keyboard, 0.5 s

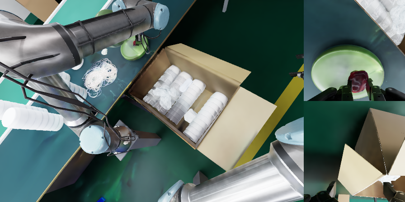R 442 701 318, -66 67 34, -47 -1 -88, 87. L -294 621 573, -50 87 -2, 4 0 -100, 29. Camera 698, -29 92 27, 95 31 0

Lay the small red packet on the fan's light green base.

L> s1 x29
